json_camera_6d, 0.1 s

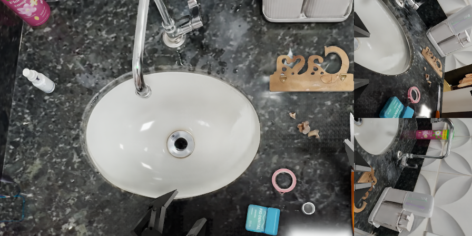R 270 39 692, -51 -71 49, 77 -63 -12, 17. L 15 157 797, 54 -62 57, 71 70 8, 62. Camera 859, -16 -21 -96
{"right": {"position": [0.270, 0.039, 0.692], "rotation": [-0.391, -0.313, -0.866, 0.769, -0.627, -0.121], "gripper": 0.017}, "left": {"position": [0.015, 0.157, 0.797], "rotation": [0.447, -0.365, -0.817, 0.711, 0.699, 0.077], "gripper": 0.062}}

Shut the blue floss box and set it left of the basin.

{"right": {"position": [0.258, 0.050, 0.690], "rotation": [-0.421, -0.277, -0.864, 0.709, -0.694, -0.123], "gripper": 0.016}, "left": {"position": [0.041, 0.155, 0.788], "rotation": [0.493, -0.336, -0.802, 0.641, 0.764, 0.074], "gripper": 0.062}}
